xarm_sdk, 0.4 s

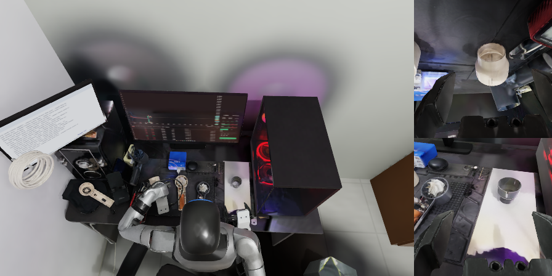R 175 -138 122, 95 17 -28, 17 -98 -1, 84. L 279 227 70, 45 26 -86, -37 92 9, 84. Camera -151 10 1206, 53 -2 -85, 1 -100 2
right.set_servo_cartesian([175.3, -137.6, 121.5, -178.9, -74.0, 9.0])
right.set_gripper_position(850)
left.set_servo_cartesian([278.5, 226.9, 70.3, 174.3, 30.7, -160.9])
left.set_gripper_position(850)

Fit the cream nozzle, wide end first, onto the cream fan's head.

left.set_servo_cartesian([283.8, 228.9, 76.7, 174.4, 32.1, -160.5])
